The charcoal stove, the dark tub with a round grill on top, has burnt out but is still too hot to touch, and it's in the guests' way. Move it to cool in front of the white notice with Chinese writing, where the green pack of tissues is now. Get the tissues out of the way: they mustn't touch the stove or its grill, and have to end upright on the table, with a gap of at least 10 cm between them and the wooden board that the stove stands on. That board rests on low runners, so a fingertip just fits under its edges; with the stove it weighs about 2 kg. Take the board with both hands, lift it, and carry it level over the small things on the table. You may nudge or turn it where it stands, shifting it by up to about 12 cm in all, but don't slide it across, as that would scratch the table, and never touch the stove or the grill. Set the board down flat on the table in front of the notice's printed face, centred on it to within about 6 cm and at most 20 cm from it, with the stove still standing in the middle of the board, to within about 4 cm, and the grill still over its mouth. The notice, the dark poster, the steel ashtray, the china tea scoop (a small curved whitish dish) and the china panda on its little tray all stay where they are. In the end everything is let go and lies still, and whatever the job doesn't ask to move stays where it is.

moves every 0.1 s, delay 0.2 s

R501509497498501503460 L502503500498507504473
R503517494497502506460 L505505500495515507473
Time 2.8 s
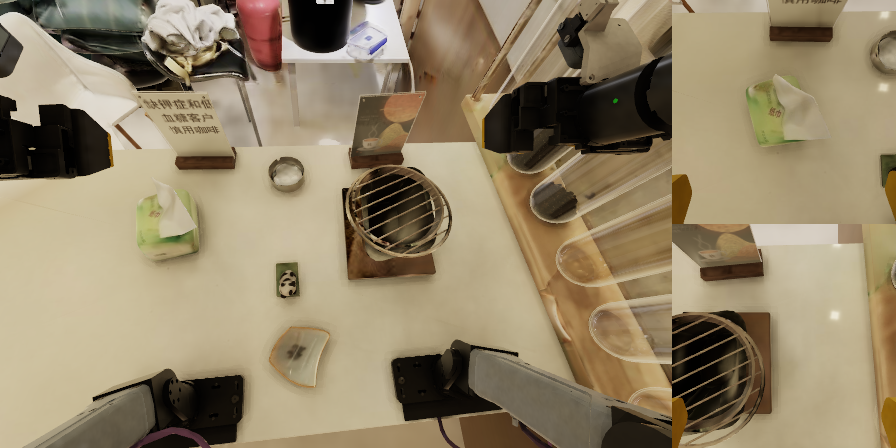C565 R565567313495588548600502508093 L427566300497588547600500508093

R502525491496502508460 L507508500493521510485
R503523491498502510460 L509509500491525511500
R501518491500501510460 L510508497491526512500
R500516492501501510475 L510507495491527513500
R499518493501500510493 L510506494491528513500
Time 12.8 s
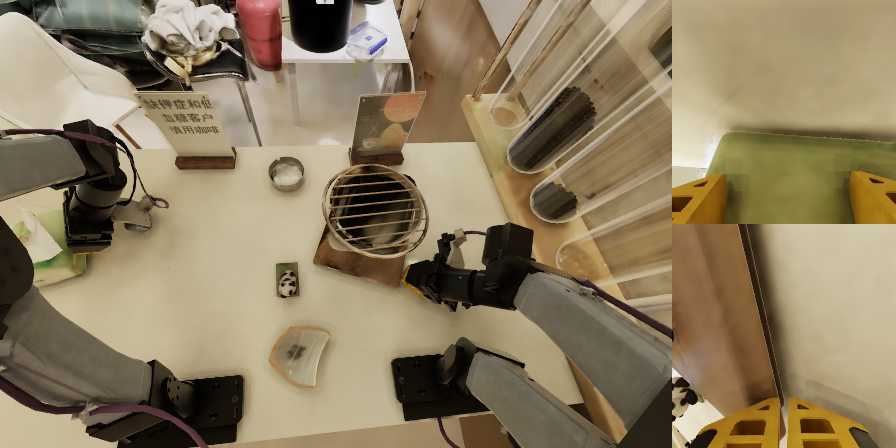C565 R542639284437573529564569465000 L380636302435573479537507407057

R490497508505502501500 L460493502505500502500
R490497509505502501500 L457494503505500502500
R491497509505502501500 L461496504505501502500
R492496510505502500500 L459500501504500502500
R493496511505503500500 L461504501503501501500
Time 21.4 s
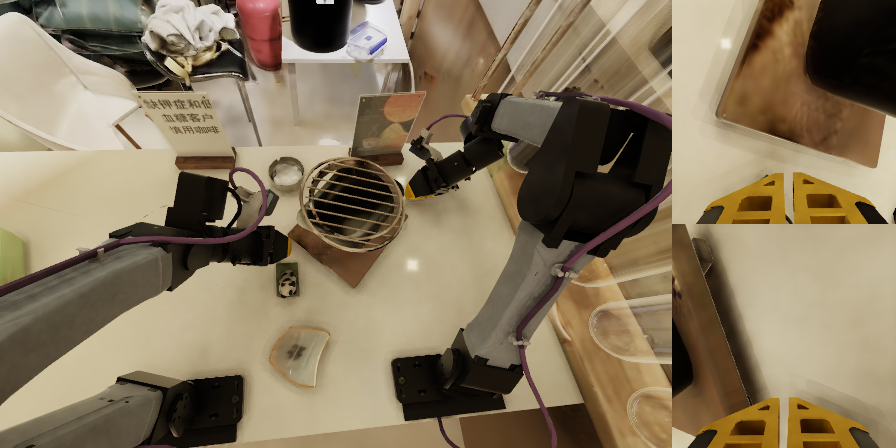C565 R548637331435574485567566535000 L486630297568569523573436477000

R497506473483495501500 L509511496499503494500
R499505471483496500500 L508508496498503494500
R501505470483497500500 L507506495498503494500
R502505471484497500500 L507507493498503495500
R502504471484497500500 L507507493498503495500
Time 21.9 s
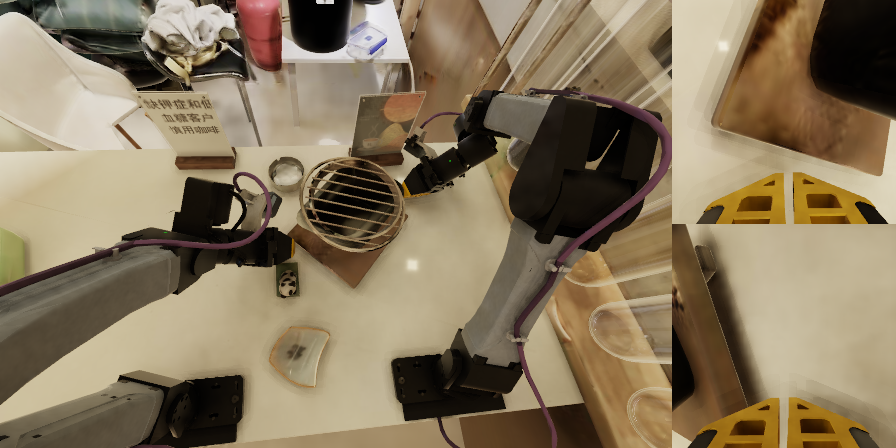C565 R546637332435574484566566536000 L487632298569568524572435477000

R502504471484497500500 L506507493498503495500
R501503472484497501500 L505506493498503495500
R501501476487498501500 L504502495499503496500
R500497481490499501500 L503499498500502497500
R500494487493500501500
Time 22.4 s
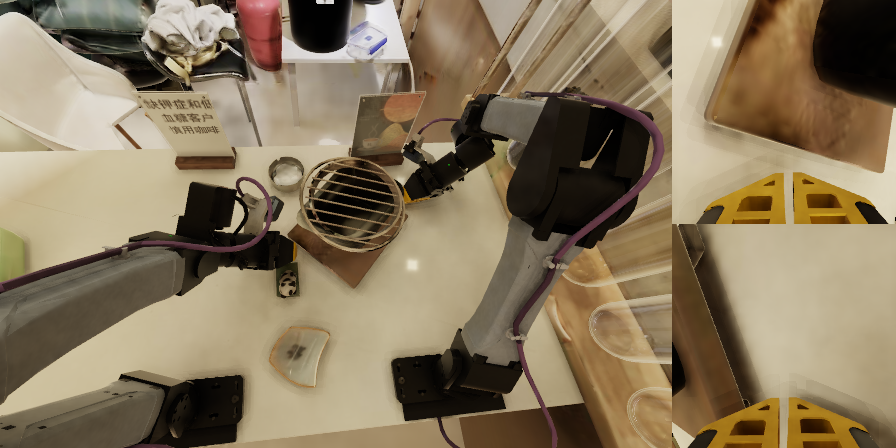C565 R546640328436573476566568533000 L488634296572566521570432477000

R499494490494500501500
R499496493496501501500
R500497497 L498501500
R500499499 L498501500
hold
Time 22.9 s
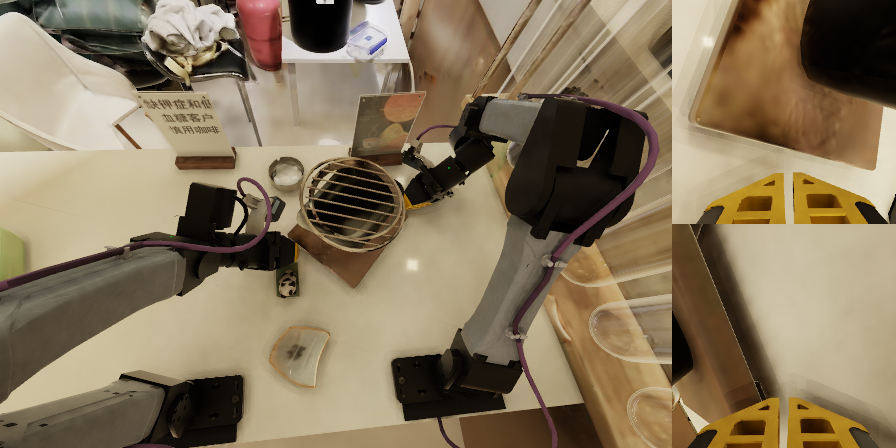C565 R546639324436571471565571529000 L489633296573565520568431476000

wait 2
R496498499 L499505502498498500500
R492497498 L500509504497497499500
R491496496 L502510507498497499500
R490495496 L503507510499497499500
R489494498503500500500 L505502511
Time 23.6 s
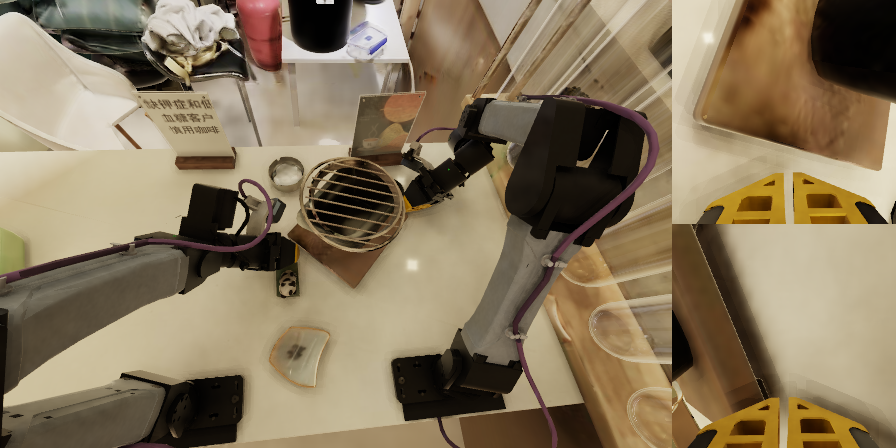C565 R546639322435570469564572527000 L489636296573566519568430478000

R490492501505500500500 L505499512
R490492498504501500500 L504496514502498499500
R491492495503503500500 L503495516501497498500
R493492492502505501500 L502493520501496497500
R494492490502506501500 L500491523500495496500
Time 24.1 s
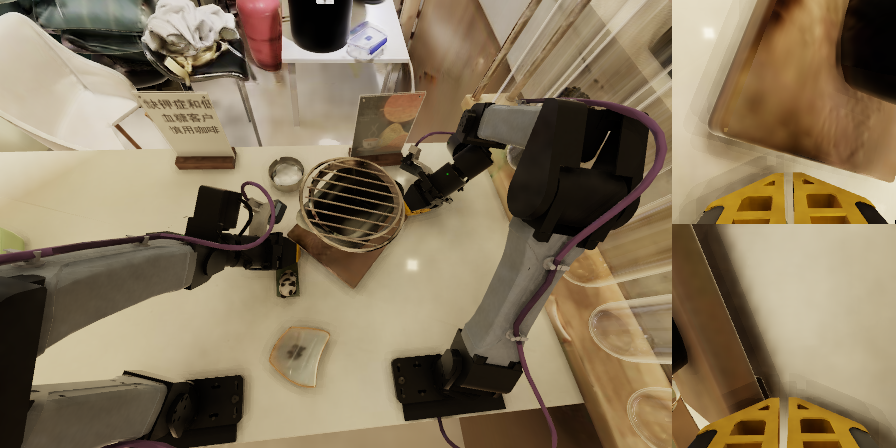C565 R545640320436571470565571528000 L489639297573566518568430481000

R496493489502508501500 L500490525500495495500
R498493487501509502500 L500488530500495494500
R498493486500510502500 L500487533501494495500
R497494487500510503500 L501487535501494495500
R495494489501510502500 L502488534501495496500
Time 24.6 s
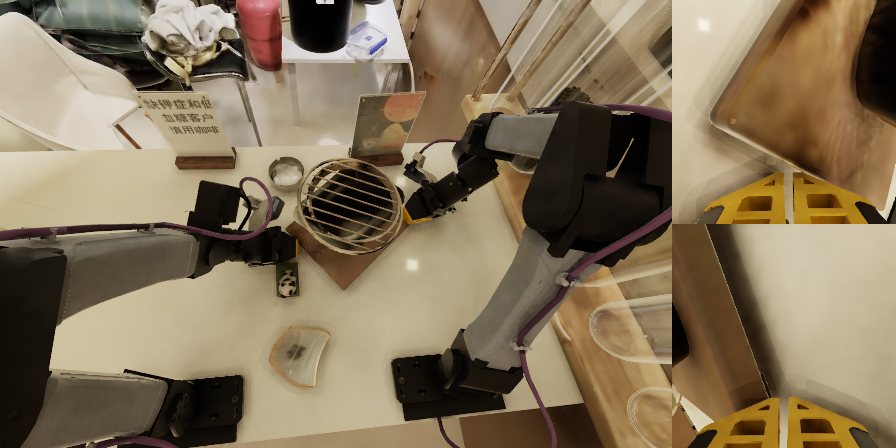C565 R546639314435571475567570523000 L488639300575564517566426490000

R494493490502511503500 L503488534501495496500
R494493490502511503500 L504488533500495496500
R494493491503511503500 L505488532500496496500
R493493493503512503500 L506489530499497497500
R492493494504513503500 L507488529499497497500
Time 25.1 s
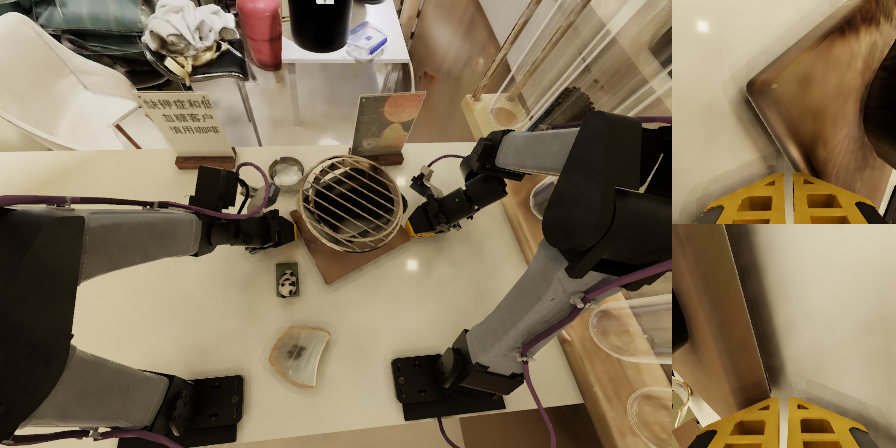C565 R546639307432571480569570515000 L488639309575564519565424497000

R492493495504514503500 L508489527498498497500
R492493496505515504500 L508490525498499497500
R491493497505516504500 L509491524497500497500
R491493499505516504500 L510492521497500497500
R490493500505516504500 L511492520496500497500
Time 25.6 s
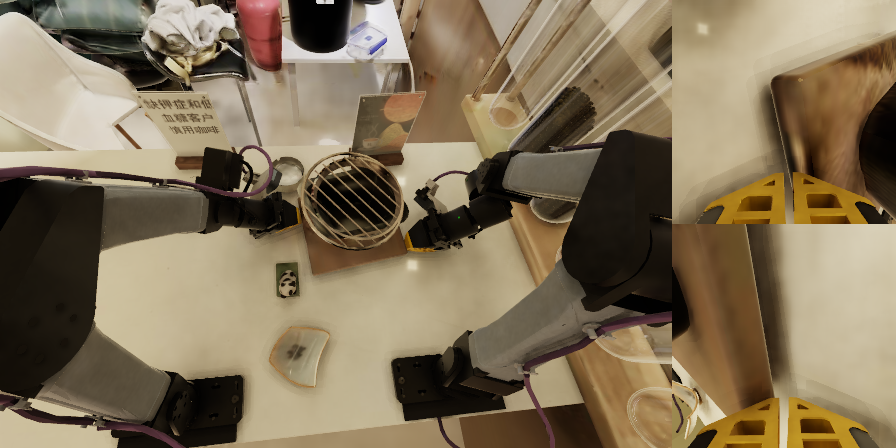C565 R545639299430571488571571506000 L489639318575563520565424500000

R490493501506516504500 L512492518496500497500
R489493501506517504500 L513493518495501497500
R489493502506517504500 L514494516495501497500
R490492504506516504500 L516494514494501497500
R490493506506515505500 L517494511494501497500
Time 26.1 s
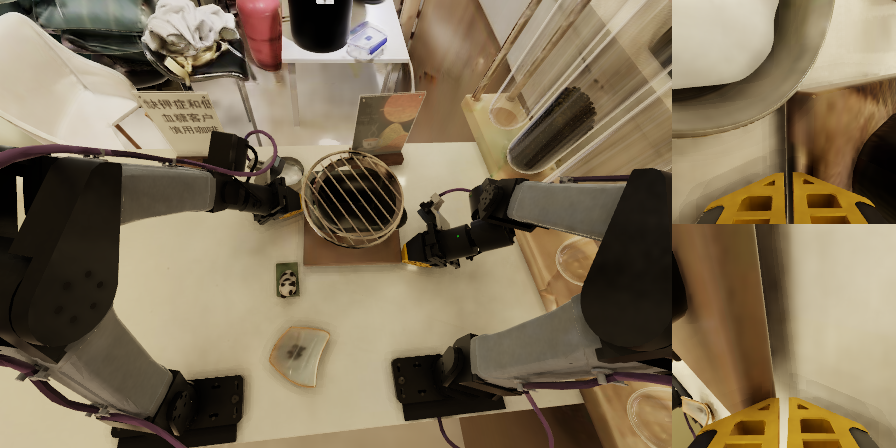C565 R542639293429571499571570494000 L490639325575563519564423503000

R491493508506513505500 L517494508495502498500
R491493509507511505500 L517495506495502498500
R497491512507508504500 L512494501496502498500
R502490515508506504500 L508494496496502498500
R505489516508504503500 L505493493497502498500
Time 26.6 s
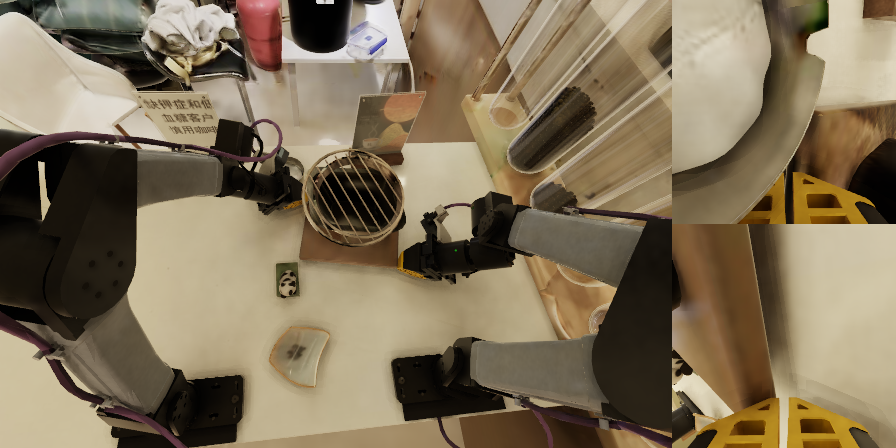C565 R540639290429570508569571484000 L492638330575564517564423506000

R507489516508503503500 L503493492497502498500
R508489515507502502500 L502492491496502498500
R509489515507500502500 L500491489496502498500
R508489514507500502500 L499491489497502498500
R505492512506500502500 L499491491498502498500
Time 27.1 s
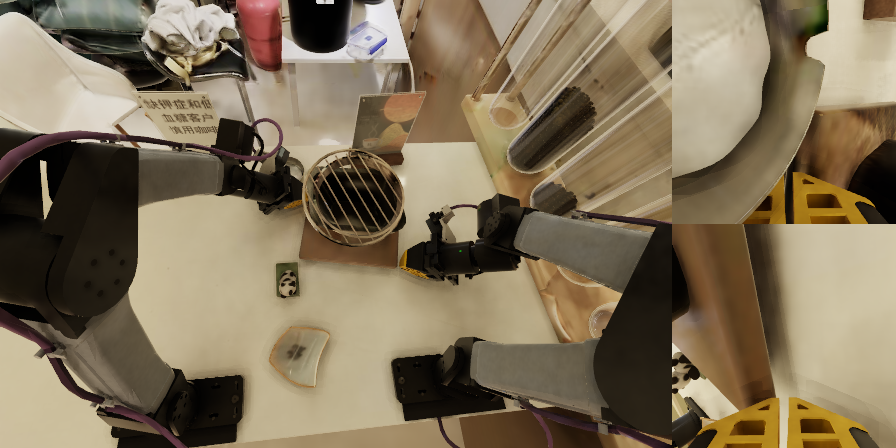C565 R542637291429569511567572483000 L492639329575564516564423507000

R502493510505500502500 L500490492498502498500
R501494510505500502500 L501490492498502498500
R501494511506500501500 L501491492
R501494512506500501500 L501491493
R502494512506500501500 L501491493
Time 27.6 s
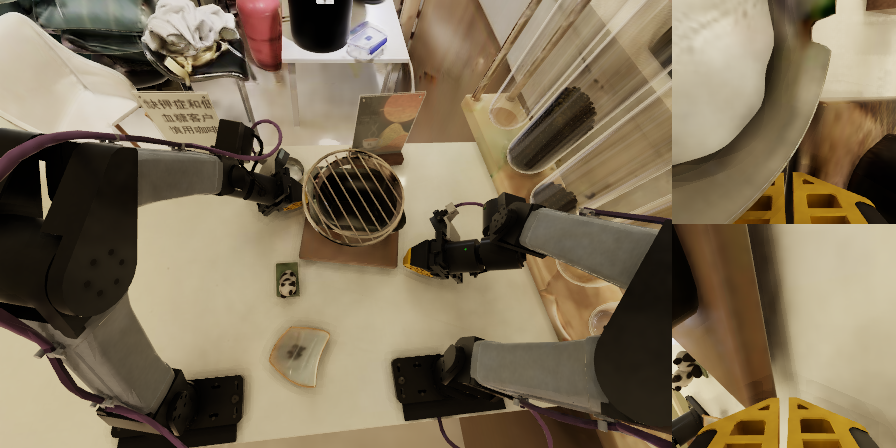C565 R543637291428569511567572483000 L492639328576564515563423507000

R502495511505500501500 L501491494
R501497508504500501500 L501491496
R500499504 L501493498
R500500502 L500497500
R501501502
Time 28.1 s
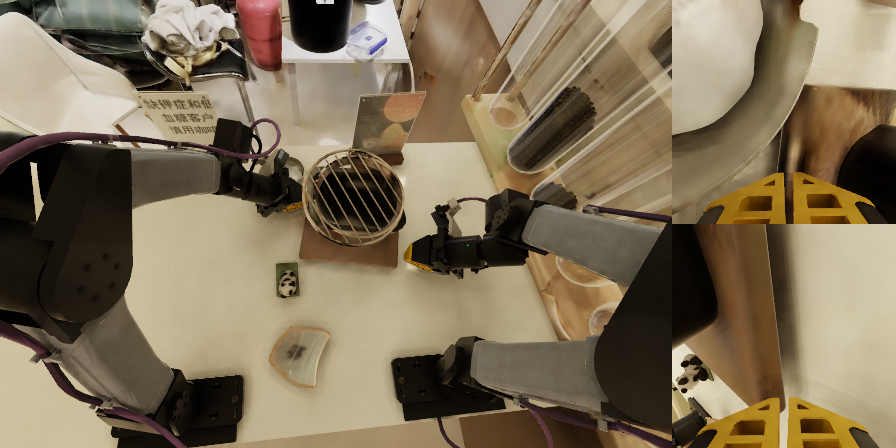C565 R543635294427567513566574486000 L492636326577562513562422507000

R501501502 L499503501
R501501502 L499503501
R501501502 L499503501
L499503502
L499502502
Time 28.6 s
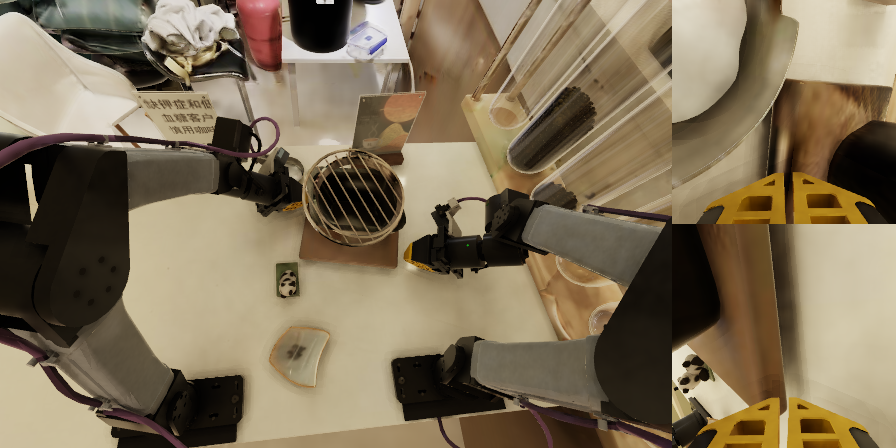C565 R543635294427567514566574486000 L492636326578562513561421507000

L499502502
L499502502
L499502502
R504498510500499502531 L493501495500501502536
R508496520500498503531 L488499488500504502536
R509494529501497505520 L485498479498506503524
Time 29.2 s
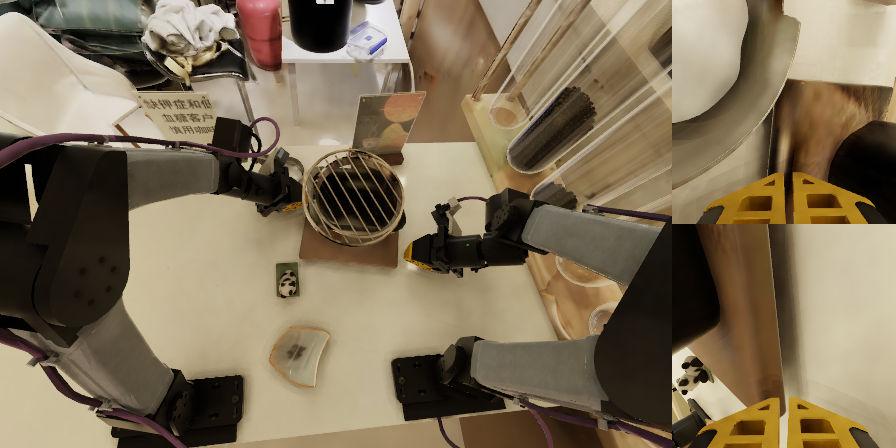C565 R544635295427567514566574487010 L492636326577562513562422507012

R506493528500496507500 L484495474498508503500
R502493524498495508500 L487493470498509503500
R500494522497495509500 L490494468497510503500
R498494511497496507500 L494496474497508502500
R496494508496496507500 L495498475496507502500
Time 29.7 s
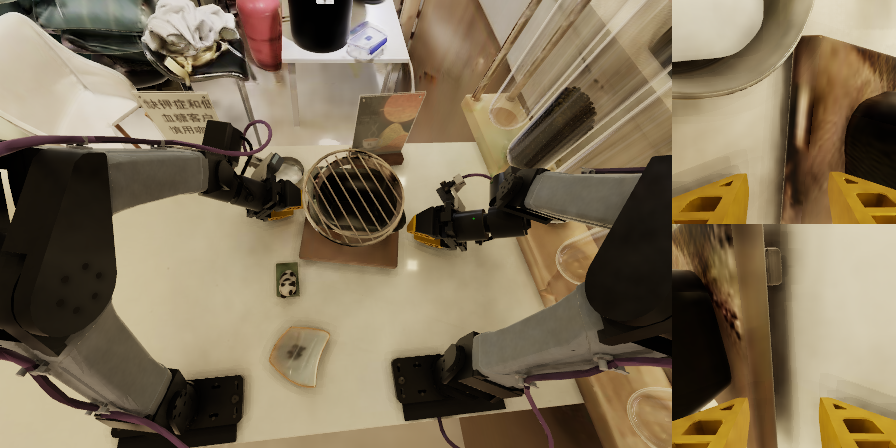C565 R549635310424563514563578493030 L487635319576565506565424501036

R495494506495496507500 L496498476497506501500
R496495509495497507500 L496497476497506502500
R495496503496497506500 L496497482497504501500
R494495500495497506500 L497497485498504501500
R493495500495497506500 L497498486497503501500
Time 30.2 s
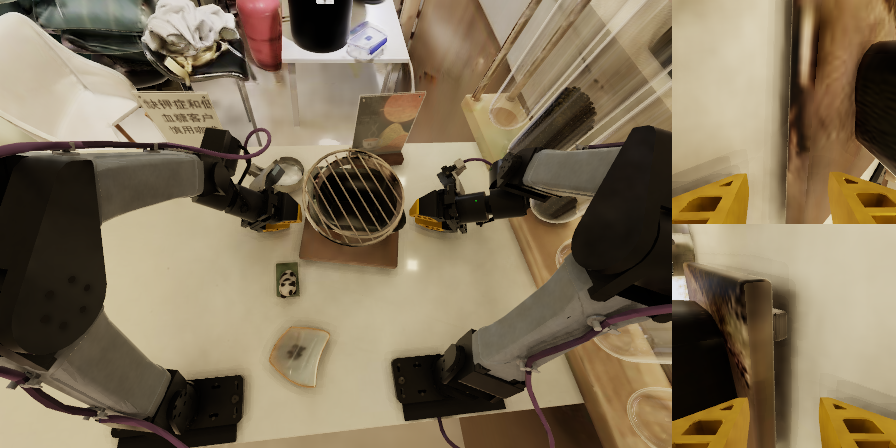C565 R550634318420559513559581497030 L486635312575567499567426497036

R494496502495498505500 L497497485497503501500
R494496500495498505500 L497497486497503501500
R494496499495498505500 L497496486497503501500
R494497500494498505500 L497497486497503501500
R494497500494498505500 L497497486497503501500
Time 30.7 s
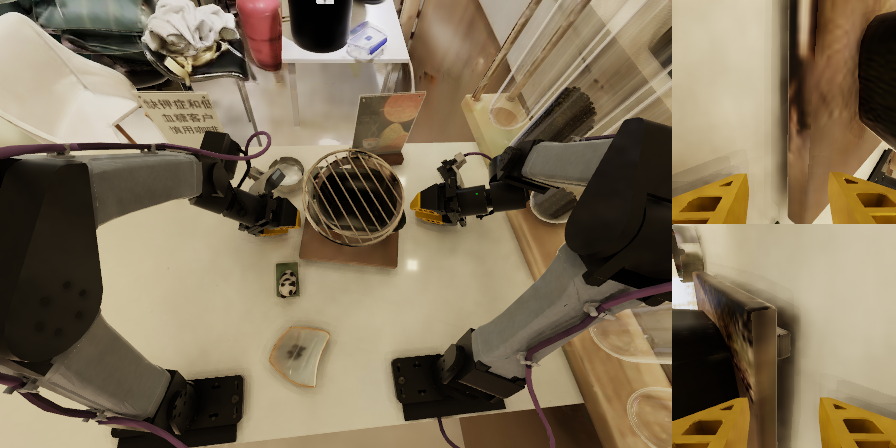C565 R550634321418557512557582498030 L486635309574567496567426495036

R494497497494498504500 L498497488497502501500
R493496494494498504500 L498497490
R492496491494499503500 L499497492
R492497491494499503500 L499497493
R492497491494499503500 L499498493
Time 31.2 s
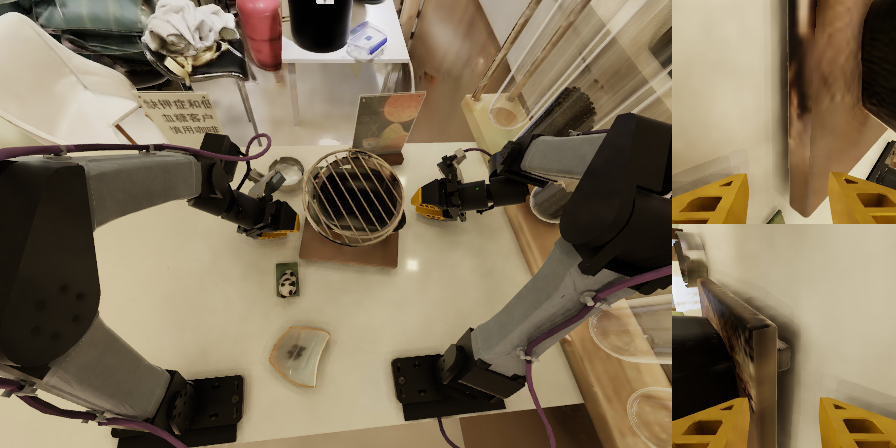C565 R551634323417555511556583498030 L486635308573568494568427494036

R492497491495499503500 L499498493
R493498492495499503500 L499498494
R494499494496499502500 L499498496
R496500496497499501500 L500499498
R498501497
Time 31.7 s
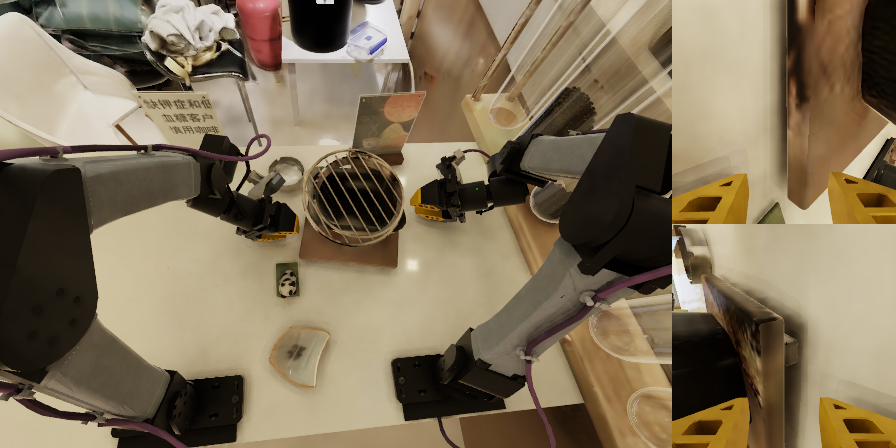C565 R550633322416554509554584496030 L485634306573568493568427495036

hold
hold
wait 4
R494505499 L507505498
R489509498501501500500 L513509495
R489509498 L512508497
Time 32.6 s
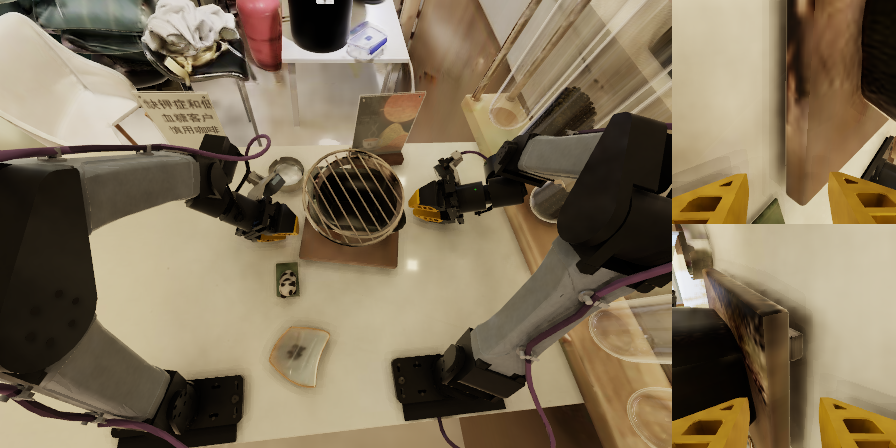C565 R549633321416554507553584494030 L485634305573568492568427496036

R488507503502502499500 L516505502
R489503510504503499500 L517502508504498500500
R492501510504503499500 L514501509504498500500
R492500509504502498500 L514501509504498499500
R493501508504502497500 L513500509504498499500
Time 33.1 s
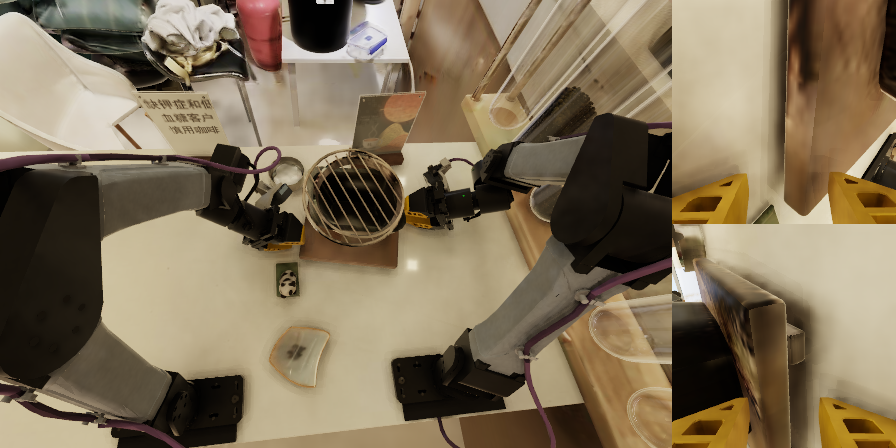C565 R543636319414551506551586493030 L490637301572568489569427497036

R492501507504501496500 L514500508504498499500
R494501507504501496500 L512500507503499499500
R495502506504501495500 L512501507503499500500
R496502506504501495500 L511502507503499500500
R495502506504501495500 L513502507503499500500
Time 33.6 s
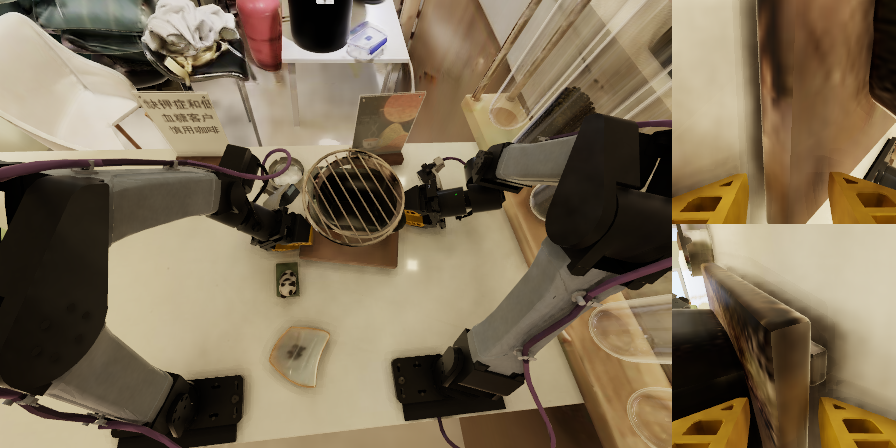C565 R540636320414550506550586493030 L493637302572568490568427497036

R497502506503501495500 L511502507503499499500
R499502505503501495500 L508502507502498499500
R499502505504501495500 L506502507502498499500
R499502505504500495500 L506502507
R499502505504500495500 L506502507
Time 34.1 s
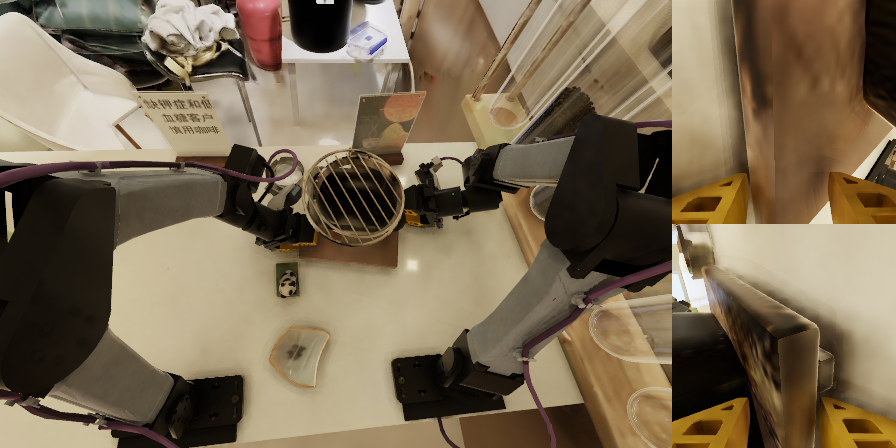C565 R539636320414551507550586492030 L495637302572569490569427496036

R499502505504500496500 L506502507
R499502505504500496500 L506502507
R500502504503500497500 L505502507
R500501504503500498500 L505502506503500499500
R501501503 L505502506504501498500
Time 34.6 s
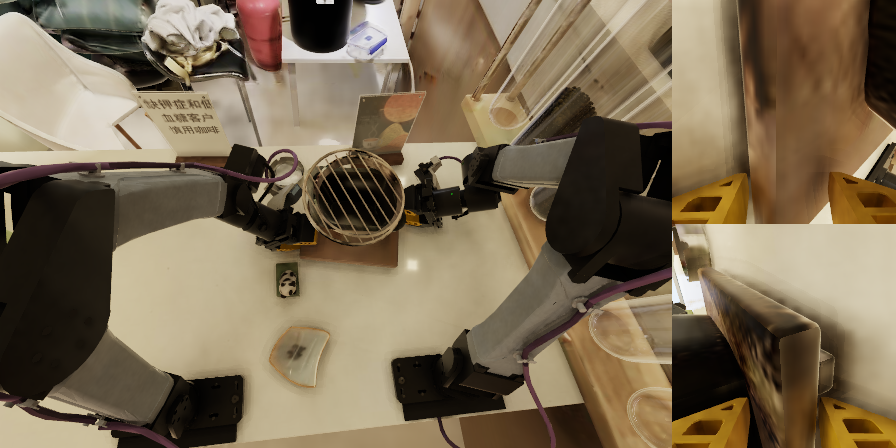C565 R538636320416553508553585493030 L495638302572569491569428499036

R501501502 L505502506504501498500
R501501502 L505502506504501498500
R501501502 L505502506504501498500
R501500502 L505502506504501498500
R501500502 L505502506504502498500
R501501502 L505502506504502498500
R501500502 L505502506504502498500
R501500502 L505502506504502498500
R501500502 L505501506504502498500
R501500502 L505502506504502498500
R499501501501500500470 L504501504504502498464
R498501499501500500470 L502500502504502498464
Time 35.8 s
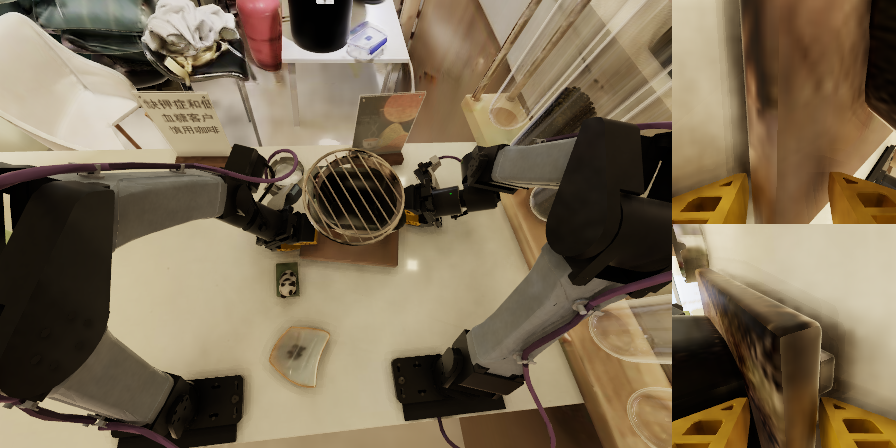C565 R538637321416554508553584493030 L495638302572569492569428499036

R498500499500500500474 L503499502503502498468
R498500498500500501474 L503499502503502498468
R498495498499500501474 L503495502503502498468
R498490498 L503490502503502498490
R498486498 L502484502503502495490
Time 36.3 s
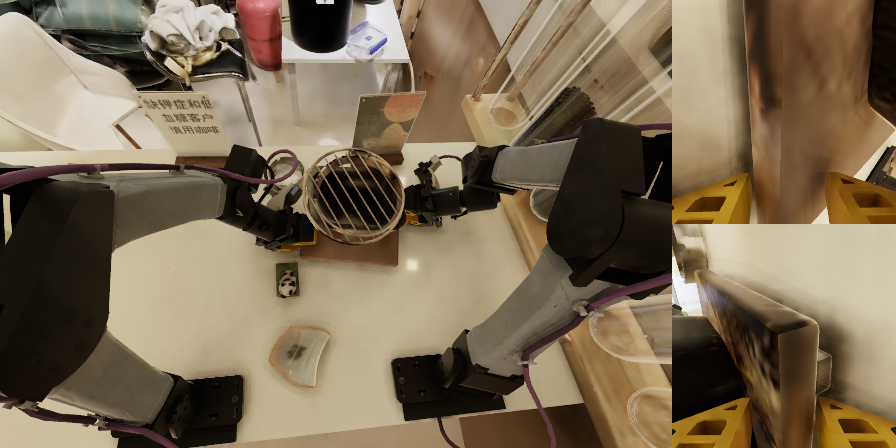C565 R539637321416554509554584495027 L495638302572569492569428499033

R498481498 L502478502503502491490
R498476499 L501472502502502486490
R498471499 L501466501502502481490
R498472499 L503467501502502481490
R498473499 L504469502503502484470
R499473499 L505470503503502486470
R500474500 L506470504504503486471
R500474500 L506470504504503487490
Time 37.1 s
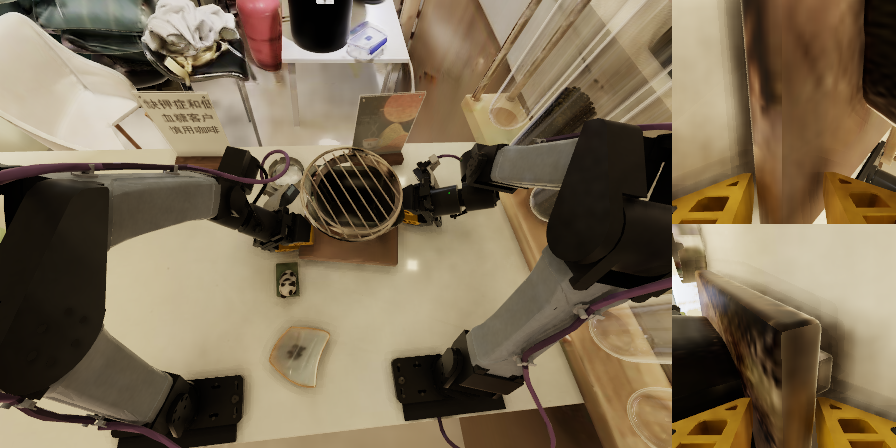C565 R538636321417555508555583494027 L494637302575565492566425500030

R500474500 L506470504504503487490
R500475501 L506471505504502487490
R500477503503500503490 L506473507506502489490
R499481505504500504490 L506476508506502491490
R499487504503500504490 L506480507505502493490
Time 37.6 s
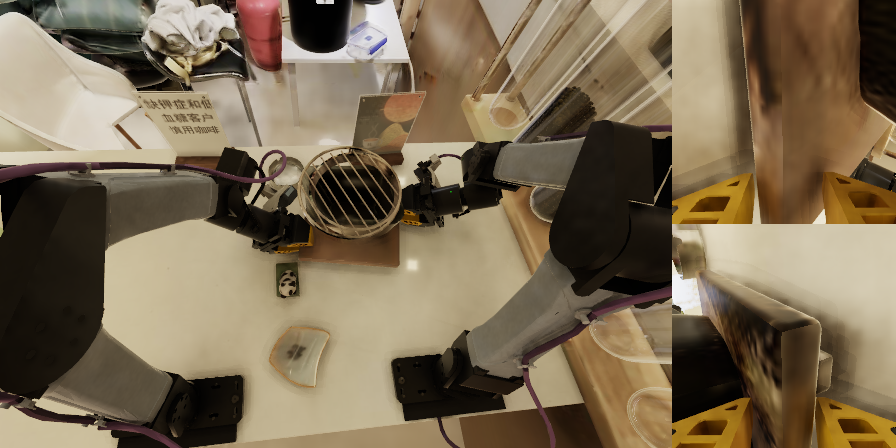C565 R538633319418557507557582491026 L494635301579561490561421501029

R498493502503499504490 L506486505504501494490
R497497500502499504490 L506490503503501495490
R498499499501499503490 L506492502502501496490
R498499499500500503490 L506494502502501496490
R497500499 L505495501501501496490
